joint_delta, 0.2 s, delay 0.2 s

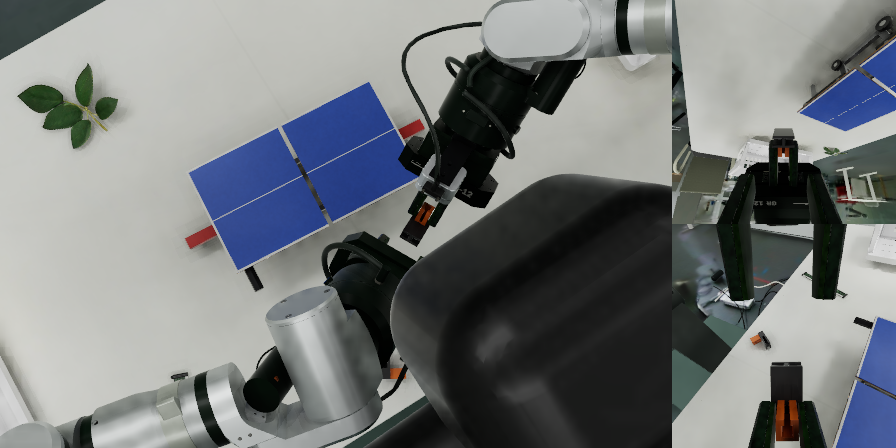R joints -57 -63 69 -90 49 -57 -15, 239 -107 185, -36 73 -58, 90 43 -3, 14. L joints -62 45 -73 -138 -153 -68 47, 208 -40 246, 22 -54 -81, 90 43 -4, 37. Camera 156 80 1167, 13 -9 -99, -56 -83 0

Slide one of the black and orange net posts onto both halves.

R502498499489512508485486 L505505505500502504490463
